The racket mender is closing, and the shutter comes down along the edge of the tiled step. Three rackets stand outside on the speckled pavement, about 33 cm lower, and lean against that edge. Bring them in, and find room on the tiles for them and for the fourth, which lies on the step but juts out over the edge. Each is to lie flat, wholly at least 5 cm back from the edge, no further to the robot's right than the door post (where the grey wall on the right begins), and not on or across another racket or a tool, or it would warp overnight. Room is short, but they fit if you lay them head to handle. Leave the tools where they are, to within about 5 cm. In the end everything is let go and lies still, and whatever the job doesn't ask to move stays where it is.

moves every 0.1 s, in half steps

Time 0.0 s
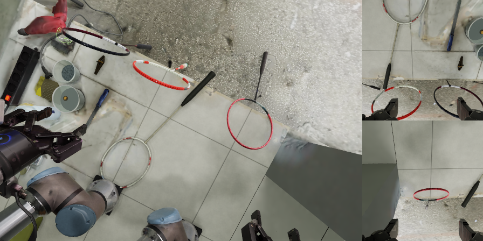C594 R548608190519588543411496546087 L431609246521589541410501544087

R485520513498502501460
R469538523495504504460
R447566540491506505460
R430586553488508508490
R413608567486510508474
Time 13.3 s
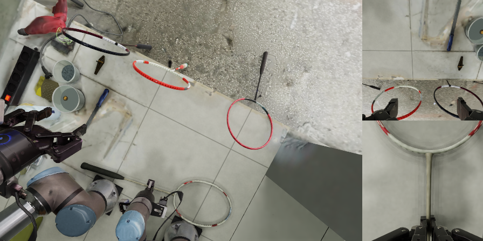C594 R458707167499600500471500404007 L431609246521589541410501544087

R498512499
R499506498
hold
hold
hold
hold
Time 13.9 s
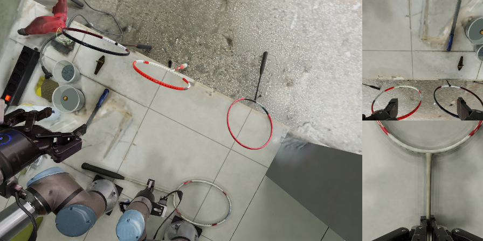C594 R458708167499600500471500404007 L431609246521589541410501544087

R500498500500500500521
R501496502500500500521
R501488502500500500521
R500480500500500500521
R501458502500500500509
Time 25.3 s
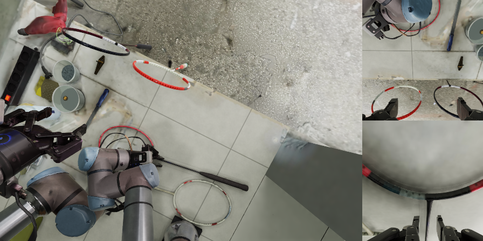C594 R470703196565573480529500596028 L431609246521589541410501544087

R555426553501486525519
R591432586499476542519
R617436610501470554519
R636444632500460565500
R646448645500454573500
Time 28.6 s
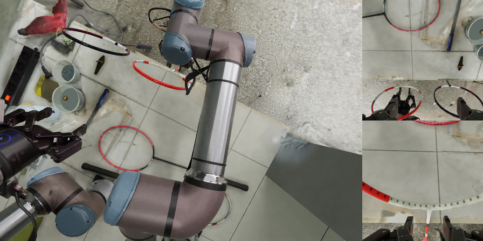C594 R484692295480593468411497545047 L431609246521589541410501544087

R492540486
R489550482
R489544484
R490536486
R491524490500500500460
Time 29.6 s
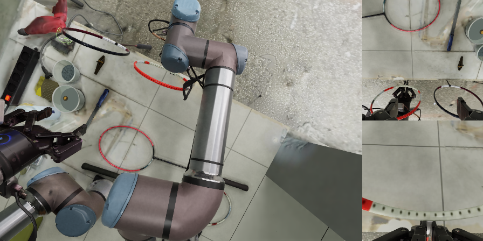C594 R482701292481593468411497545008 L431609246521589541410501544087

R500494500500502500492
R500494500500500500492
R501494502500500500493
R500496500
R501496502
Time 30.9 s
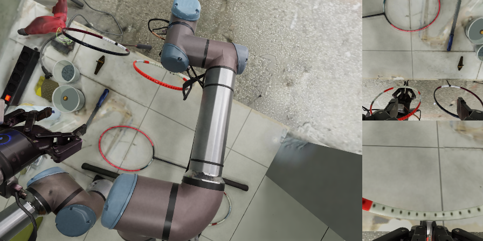C594 R482700292481593468411497545008 L431609246521589541410501544087

R499430496
R499396496504500499493
R496362493506500498493
R494340487509500495493
R505344474516494498493
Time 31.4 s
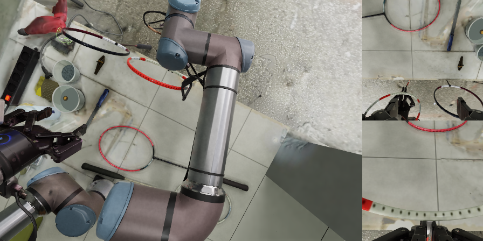C594 R482685291481593470411497545008 L431609246521589541410501544087

R516356460523490500493
R531380441532482501493
R546400429538476504493
R559420415547470505493
R566436404552464506493
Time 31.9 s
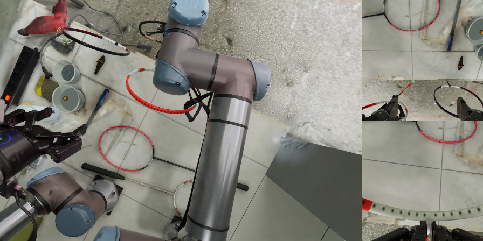C594 R486668284483597482407490537008 L431609246521589541410501544087

R572454394559460508493
R576468387560456508493
R576482380565452508493
R577494376567448510493
R576508372567444510493
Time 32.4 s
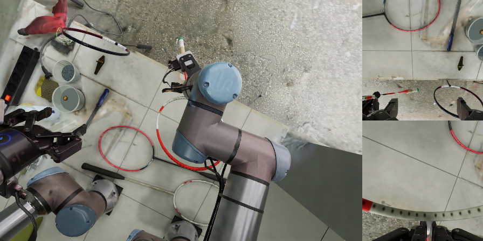C594 R499662266478597511403477507008 L431609246521589541410501544087

R573518371568442512493
R565530371568438512493
R559540373566436512493
R548554376563434511493
R540564378562432511493
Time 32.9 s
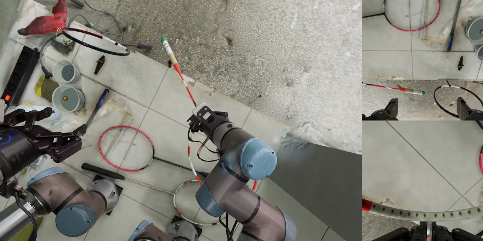C594 R509667247464587533409475467008 L431609246521589541410501544087

R525578385557430511493
R512588388553428510493
R494596398549426511493
R479600406545426510493
R464604419541426511493
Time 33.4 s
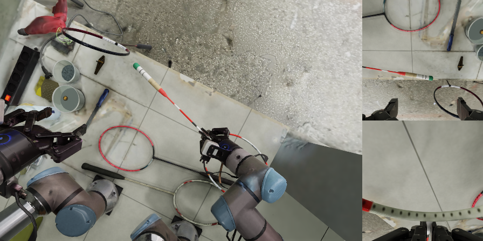C594 R511679232447576538428484433008 L431609246521589541410501544087

R454604428539428512493
R449600440534434511493
R445598447531438512493
R449590459526448509493
R453582466521454508493
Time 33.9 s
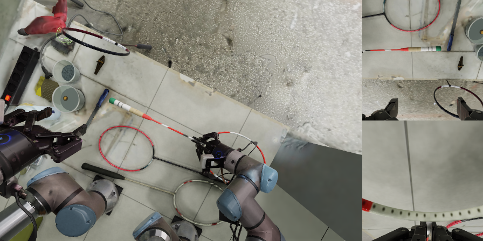C594 R503695222431566528459496409008 L431609246521589541410501544087

R466566476514468506493
R477552484509480504493
R485534492505488503493
R493522496
R495512497
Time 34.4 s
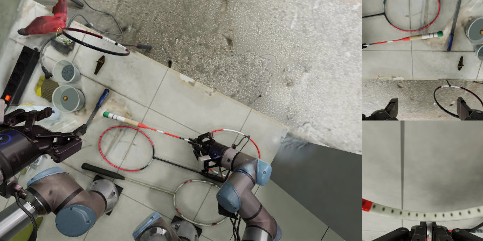C594 R500702220426564523470500405008 L431609246521589541410501544087

R498508499
R498504499
hold
hold
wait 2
R500508500500502500493 L512508528496502501460
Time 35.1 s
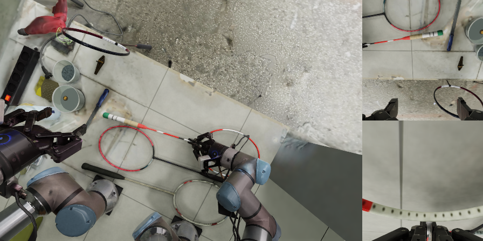C594 R500703220426563523471500404008 L431609246521589541410501544087

R500518500500504500493 L522514556492502502460
R500520500 L537526593487504504460
R501522502 L550534623483506505490
R502514501500504500520 L556548651477508509468
R502506501500502500520 L561558670474508510483
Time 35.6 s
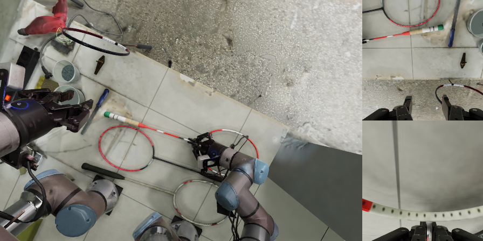C594 R500706220426563524469500405008 L437613260519592534411502546047

R502494501500502500520 L561574682470508513500
R502482501500502500520 L557586692466508514500
R502460501500502500509 L549604694463506517500
R502440501 L541618692459506518500
R516416491498508501500 L525636680457504523500
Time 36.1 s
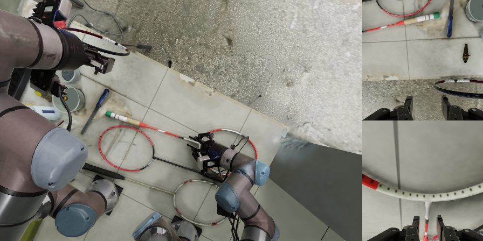C594 R500703219426563524469500405028 L445626288513598516413503549046

R527398480496516499500 L509652670453502526500
R544382465493526498500 L492668652452500528500
R557372451491532496500 L477680638449498531500
R570364438489540497500 L461690619449496533500
R577358428489546497500 L451694606449496533500
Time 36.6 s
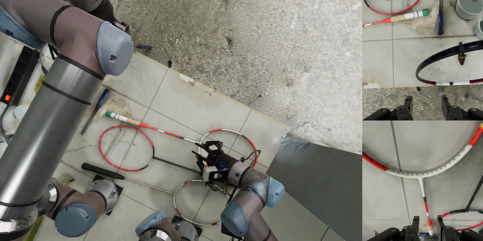C594 R506685214431565531456497410028 L444651311498600491412502548046

R586354421486550496540 L442694589449496533500
R590352416486554496540 L437692576451494533500
R596352412486556496540 L437682562455494532500
R599352409486558494540 L436672552459494531500
R599356409486558494540 L442650537466496526500
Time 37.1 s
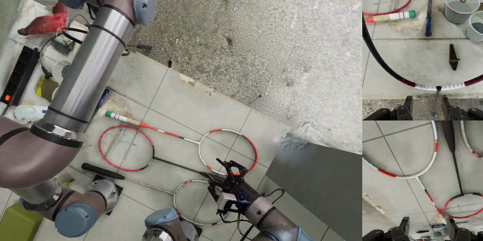C594 R520663202443569544433492426063 L435679323482593467411499545046

R597360410484558494530 L448634528471496521500
R594366413486556496520 L460600513479498514500
R588374414486556496519 L472572504486498510500
R582384422486550496506 L481546499491498507500
R575394427489546497500 L489526499
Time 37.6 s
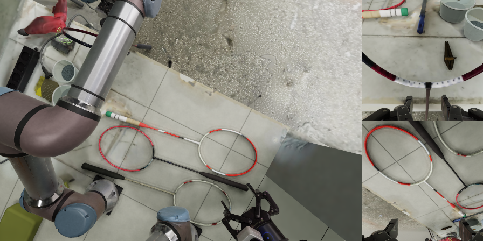C594 R533646190457573553416490447088 L430693325476587457411497545046

R563410438491540496500 L494514500
R554424447491534496500 L496508501
R538448464495524497500 L498504501
R523466477496516499500
R513480486498508499500
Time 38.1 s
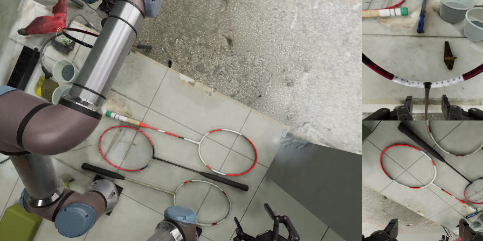C594 R542634182468576556408489463088 L429694325475586456410497544046

R506490492
R503494497
R501496498
hold
hold
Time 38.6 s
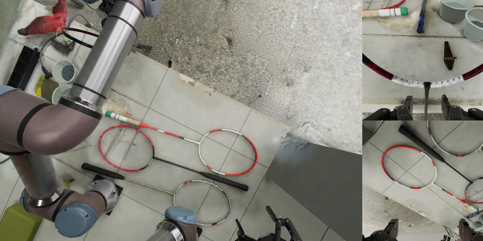C594 R543633181469577556407489464088 L429694325475586456410497544046

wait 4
L496512495
L492524488
L486538481
L483546476
L483544478
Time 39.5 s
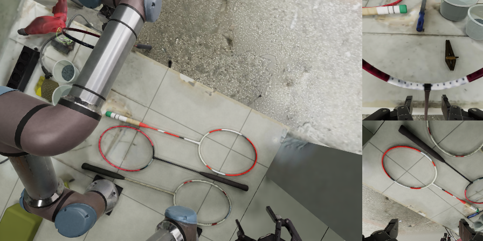C594 R543633181469577556407489464088 L428699323475586456410497544046

L486538479
L489528484502500499460
L493518490502500499460
L496508495502500499460
L497504497
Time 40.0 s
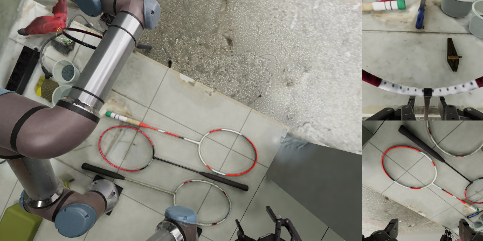C594 R542633181469577556407489464088 L427703320475586456410496544029

L498500499500500500463
L500498500500500500478
L500498500500500500492
L500498500500500500492
L500480500500500500492
L500462500
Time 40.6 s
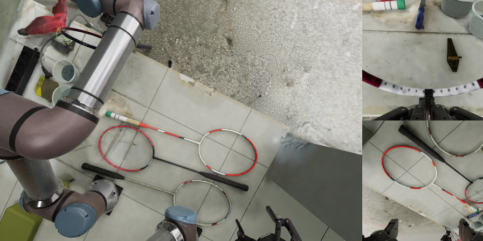C594 R543633181469577556407489464088 L426703320475586456410496544008

L499428498
L499396498501500498492
L496366493505500496492
L495344489507500496492
L507350475511508488492
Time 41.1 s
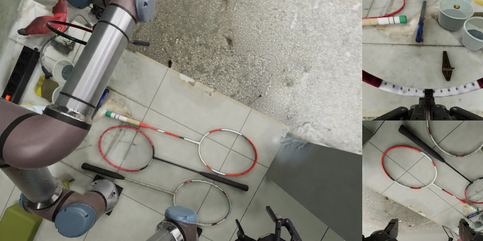C594 R543633181469577556407489464088 L426687319476587458410497544008

L519364463512514482492
L540390449515522473492
L555412438515528466492
L571436428518536460492
L581454421520540455492
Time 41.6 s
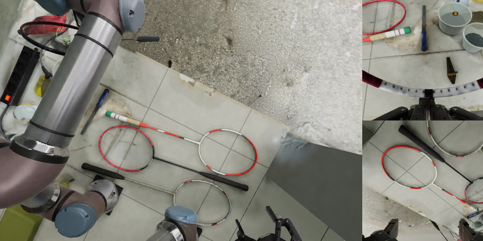C594 R543633181469577556407489464088 L431670312484593467416505554008

L594472413523546450492
L603486408524550445492
L609500402527554440492
L614512399528558438492
L620524395527560436492
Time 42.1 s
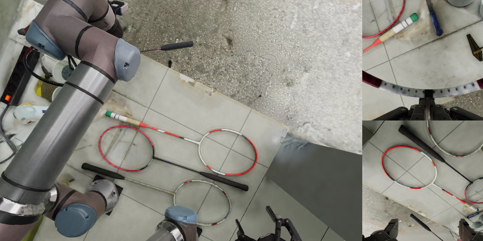C594 R543633181469577556407489464088 L447668298506598481437518575008

L623532392529560435492
L624542389529562435492
L626550387529562433492
L624560388527562436492
L624566388527562436492
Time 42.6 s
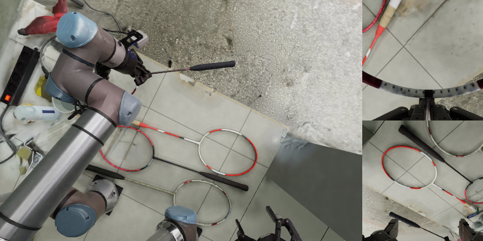C594 R543633181469577556407489464088 L465675282534593489471522593008

L618574389527562440492
L614578390525560443492
L607584394524558447492
L601592396522556452492
L591594403521552458492
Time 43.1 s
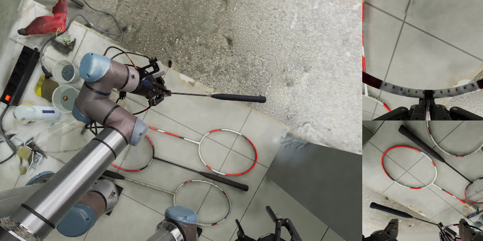C594 R543633181469577556407489464088 L482687267556582486507512599008

L580594410519548463492
L567590422516540470492
L556586434512534478492
L539570454508524485492
L525556470505516490492
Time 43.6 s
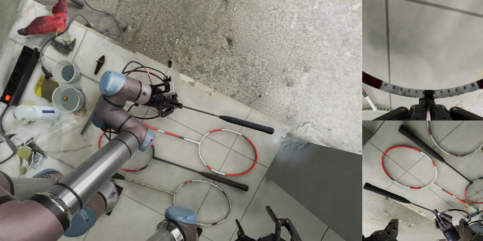C594 R542633181469577556407489464088 L492700256564574481527501596008

L513536482503508495492
L507524490
L505514495
L503508497
L503506497
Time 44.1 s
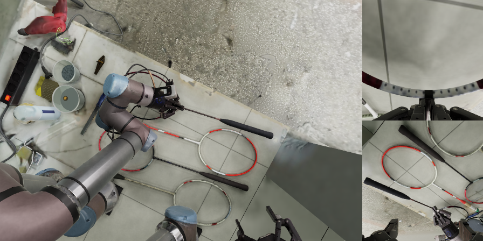C594 R542633181469577556407489464088 L493703254565574480530500595008

L501504498
L501504498
hold
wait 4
L501508502
L501516502
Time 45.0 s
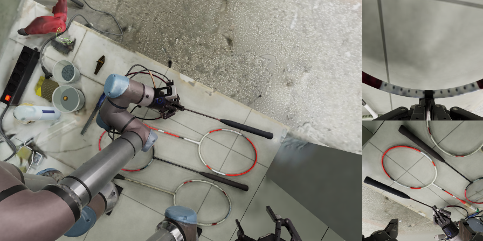C594 R542633181469577556407489464088 L493704254565573480530500595008

L501520502
L501520502
L500514500500500500519
L500506500500500500519
L500494500500500500519
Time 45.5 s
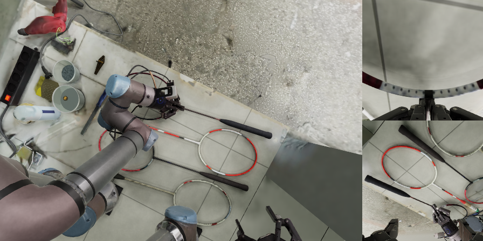C594 R542633181469577556407489464088 L493706254565573480530500595009

L500484500500500500519
L500462500500500500516
L500440500
L482416501500494500540
L464396504501490502540
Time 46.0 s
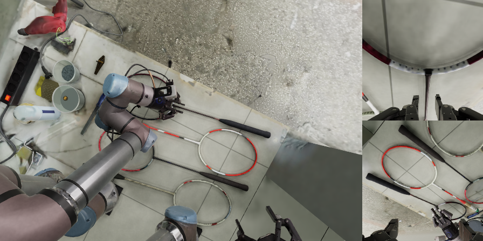C594 R542633181469577556407489464088 L493700254565573480529500596027

L441384504499482502540
L422378504499476504540
L414378504497474505540
L409382503497472505536
L416396503497474505522
